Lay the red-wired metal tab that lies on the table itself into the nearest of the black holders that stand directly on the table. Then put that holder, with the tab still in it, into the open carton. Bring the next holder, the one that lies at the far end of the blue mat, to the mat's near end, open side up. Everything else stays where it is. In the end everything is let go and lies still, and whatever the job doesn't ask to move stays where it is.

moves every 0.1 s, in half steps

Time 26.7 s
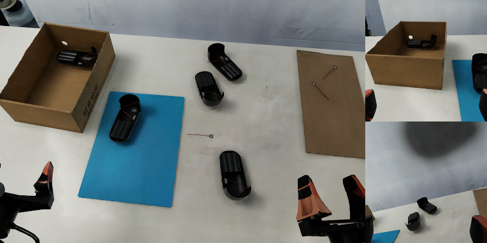C559 R561623294490498599593536511100 L420641310504524597600504495100

R495490511488498487500
R489480522477496475500
R486472530474494467493
R484472532475492463493
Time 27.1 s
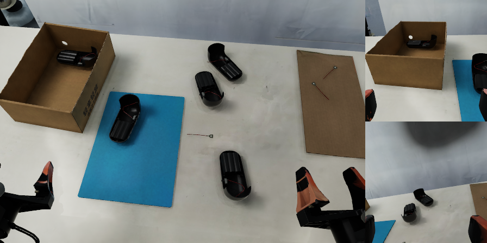C559 R560620297488511599596528509095 L420641310504524597600504495100

R483478537473488461493
R479482539471488461500
R476486545471484459495
R476488547473482459500
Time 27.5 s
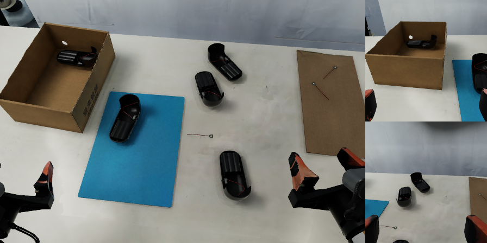C559 R556618303485530594599510512088 L420641310504524597600504495100

R472494552473480461494
R470496552473478463500
R466502553474478467495
R466506551474476469500
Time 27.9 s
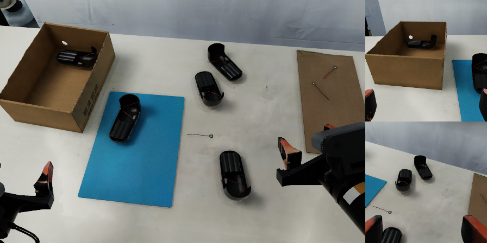C559 R552617312483548586597493523081 L420641310504524597600504495100

R465512555474476469495
R461516557474472467500
R459520556476472469495
R461522553476470471500
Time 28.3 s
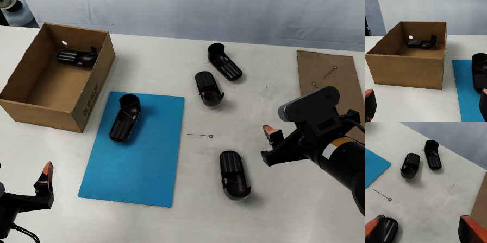C559 R546621321481564575590481539075 L420641310504524597600504495100

R456530552474468473495
R453536555474466473500
R452538551477466475495
R454544548477466477500
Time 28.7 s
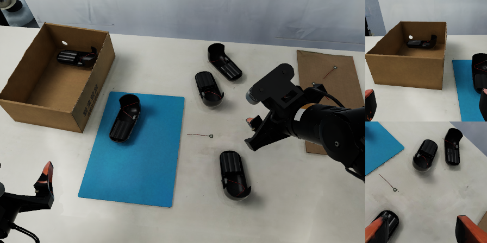C559 R539627330479577560578476558068 L420641310504524597600504495100

R453548544477466479495
R453550542477466479500
R451556539477464479495
R450560537475462481500
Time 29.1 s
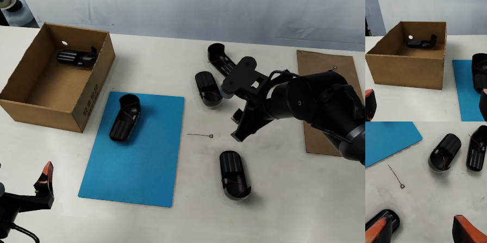C559 R532636338479587545563477574062 L420641310504524597600504495100

R463546525482472486500
R464548521482472488500
R461554523482468488500
R455566524480464486494
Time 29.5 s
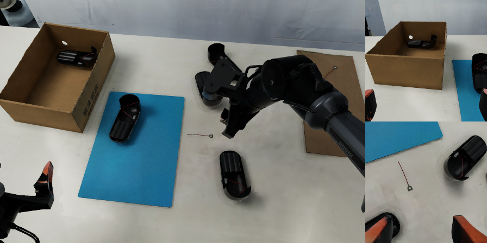C559 R527645342479592532548481586060 L420641310504524597600504495100

R454574520478462487494
R467552510483472492500
R471548508485474494500
R471546506485474496500
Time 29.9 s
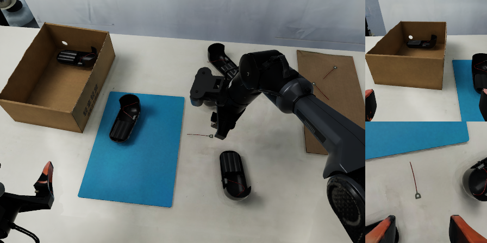C559 R522655345480596519532488594056 L420641310504524597600504495100

R471548506485474496500
R478534501489482495500
R480528499492486497494
R482524498492486499494
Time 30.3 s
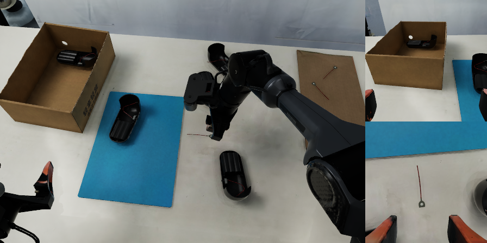C559 R519662346480597511523493597052 L420641310504524597600504495100

R484524500492486499500
R486524498492488499500
R487520496494490499500
R488518498494490499500
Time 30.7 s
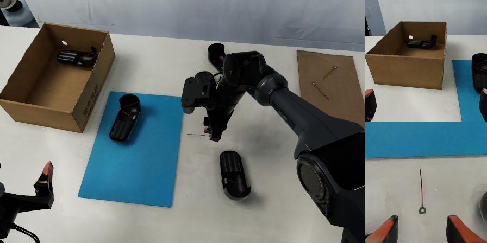C559 R517665346480598507518496598050 L420641310504524597600504495100

R486516498494490499500
R486516498494490499500
R487514496496492499500
R491508495496494501500
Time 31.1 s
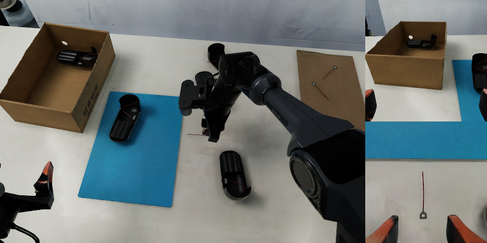C559 R516668346481598504514498599050 L420641310504524597600504495100

R494504497
R494500497
R494500497
R494500497
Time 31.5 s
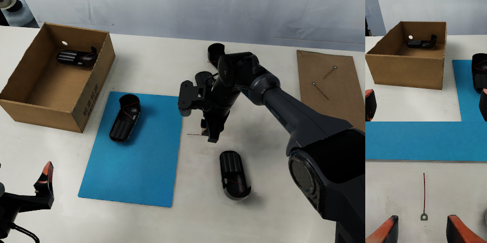C559 R516668346481598504513499599050 L420641310504524597600504495100

R496500497
R496500499
hold
hold
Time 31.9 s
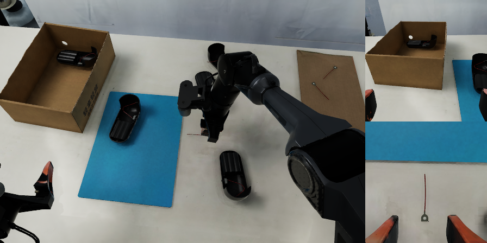C559 R515668346480598503513500599050 L420641310504524597600504495100

hold
hold
R492526503500498486480
R487544506499496476480
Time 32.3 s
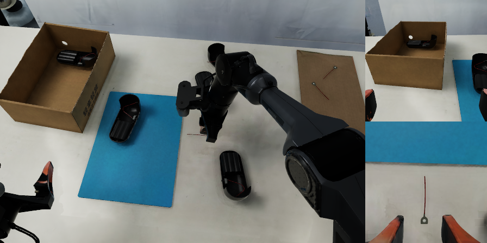C559 R514670346483598503511499599036 L420641310504524597600504495100

R487554506498498472491
R497540504497500478500
R501532506500500482493
R505526507500502486493
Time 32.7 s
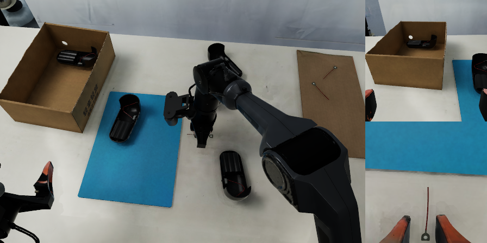C559 R512677346494600500509500600026 L420641310504524597600504495100

R503526508500502486500
R505520505501502490500
R504516503501500492500
R504514503
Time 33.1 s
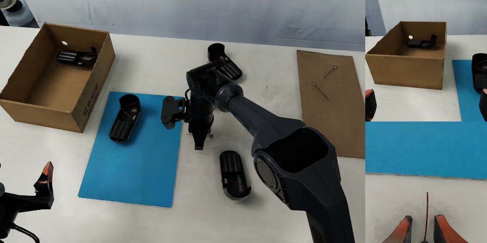C559 R511681346498600499509501600024 L420641310504524597600504495100

R505512505
R505514505
R505516505
R505516505
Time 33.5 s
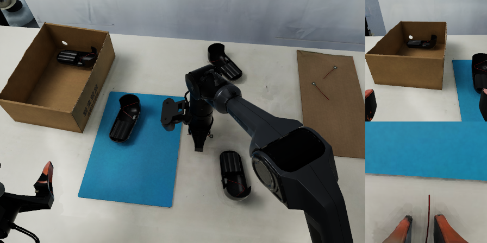C559 R511683346499600499508501600024 L420641310504524597600504495100

R505512505
R506508503
R506508503
R506508503
R506508503
R506508503
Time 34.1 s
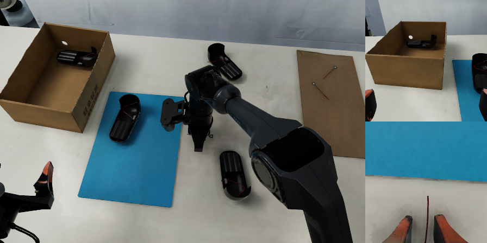C559 R511683346499600499509501600024 L420641310504524597600504495100

R504508503
R504506501
R504506501
R504506501
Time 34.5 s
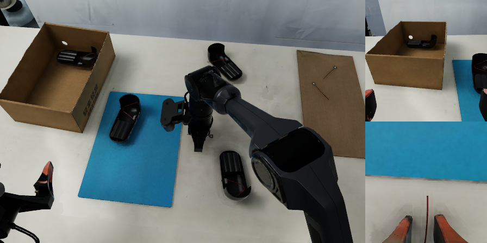C559 R511683346499600500509500600024 L420641310504524597600504495100

R504506501
R504506501
R504506501
R504506501
R504504499
R504506499
R504506499
R502504502
R502504500
R504506499
R504506499500500500475
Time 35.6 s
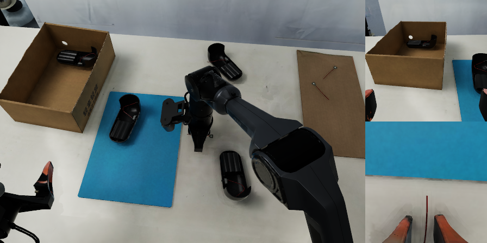C559 R511683347499600501509499600017 L420641310504524597600504495100

R504504499500500500475
R502504500498500500489
R502506502
R502504502
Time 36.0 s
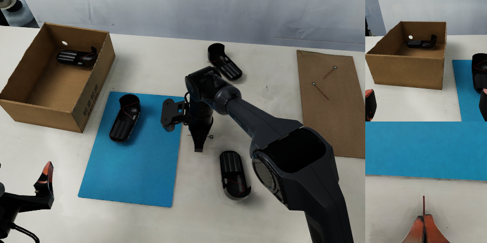C559 R511683347499600501509499600001 L420641310504524597600504495100

R502504500
R502504500
R502504500
R502504500
R502504500
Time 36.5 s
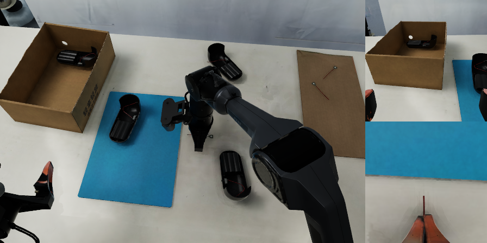C559 R511683347499600501509499600001 L420641310504524597600504495100

R502504498
R502504498
R502502498
R502502498
R502504498
R502504498
R502504498
R502502498
R502504498
R501474496501510506499
R501444496502520514499
R505418491505526520499
R504394487507530523499
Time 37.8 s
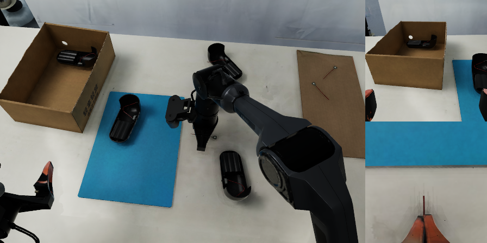C559 R514680346496600500518501598001 L420641310504524597600504495100

R494374489512530527499
R488368487512528529499
R487400490511520521499
R487432494508510513499
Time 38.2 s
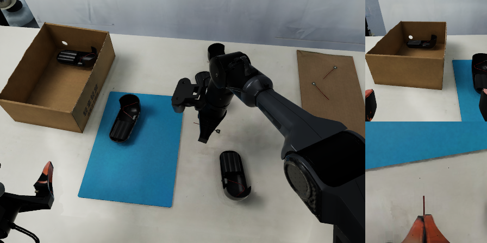C559 R515667345486599505531500595001 L420641310504524597600504495100

R487454494505504509499
R487462496505502507499
R487462496505500507499
R486460498507500507499
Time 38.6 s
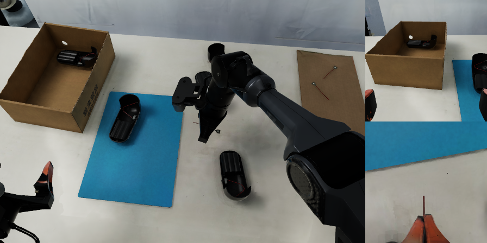C559 R514665344484599505533500595001 L420641310504524597600504495100

R488466498505500505499
R492478497
R494490497
R496496497
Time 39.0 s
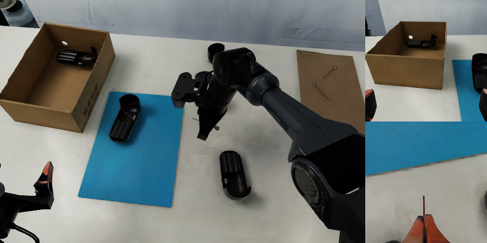C559 R514662345483598507533499594001 L420641310504524597600504495100

R496498499
R498498498
R498496500
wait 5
R508502485502516502499
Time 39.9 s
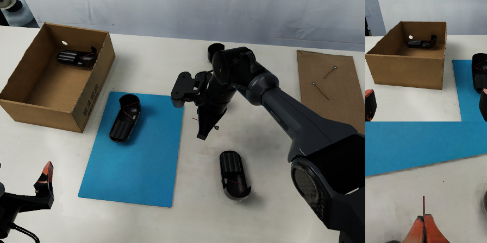C559 R514662344483598507534499594001 L420641310504524597600504495100

R516502468502534502499
R523504457504546503499
R527506458506550503499
R529506460506550503499
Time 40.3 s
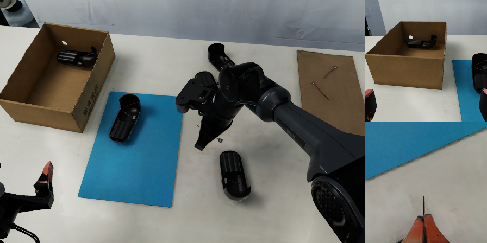C559 R516661336483598512556500583001 L420641310504524597600504495100

R531506460506550501499
R531508460506550501499
R529508460506550501499
R529508460506550501499
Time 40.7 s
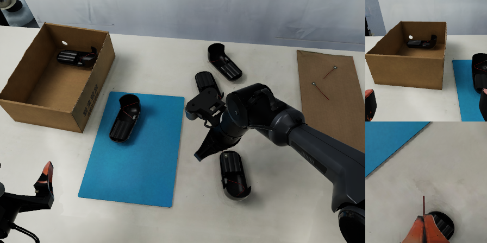C559 R521661328487597518577499563001 L420641310504524597600504495100

R531506458506550503499
R531506458506550503499
R531506458506550503499
R527506462506546501499
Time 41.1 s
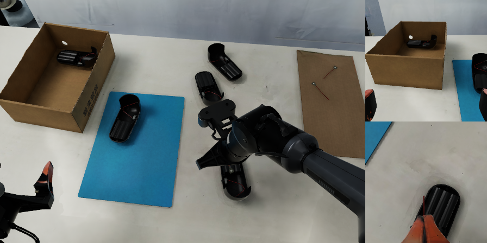C559 R525661320492597524592499538001 L420641310504524597600504495100

R526506466506540501499
R523506473504532501499
R516506486504520499499
R513506488504516499499
